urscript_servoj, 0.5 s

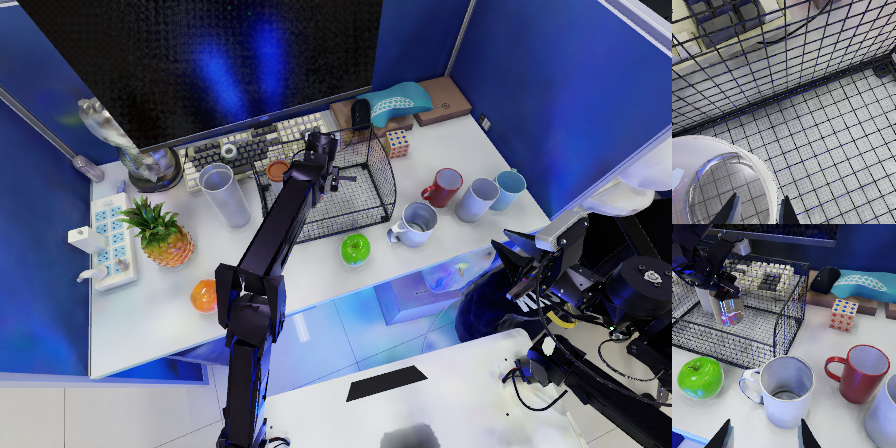R joints 22 23 40 -34 0 -1, 215 -215 276, 88 36 -31, 38 -92 0, 28. L joints -30 132 117 -35 -7 -6, 543 34 102, 59 -20 -78, -33 -94 -2, 18. Camera 67 120 773, 44 -11 -89, -24 -97 0
servoj([0.3890, 0.3945, 0.7062, -0.5958, -0.0021, -0.0107]) # right
rq_move(174) # right
servoj([-0.5169, 2.3083, 2.0351, -0.6056, -0.1284, -0.0979]) # left
rq_move(202) # left

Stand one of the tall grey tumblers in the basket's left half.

rq_move(176) # right
servoj([-0.5192, 2.2624, 2.0725, -0.6943, -0.1288, -0.0981]) # left
rq_move(201) # left
